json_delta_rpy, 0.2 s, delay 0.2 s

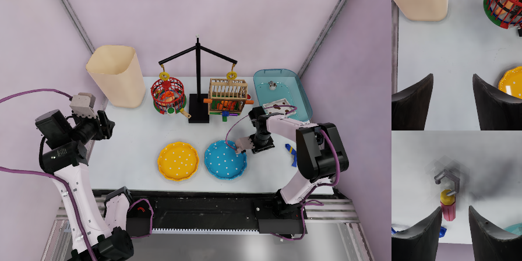R 285 -293 21, 5 -11 -99, 96 30 2, 32. L 248 355 286, 90 -11 -42, -12 -99 0, 48. Camera -123 9 849, 51 3 -86, 1 -100 -3

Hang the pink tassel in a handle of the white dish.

{"right": {"position": {"x": 0.6, "y": 0.0, "z": 0.1}, "rotation": {"roll": 0.0, "pitch": 0.2, "yaw": -0.1}, "grip": 0.38}, "left": {"grip": 0.57}}
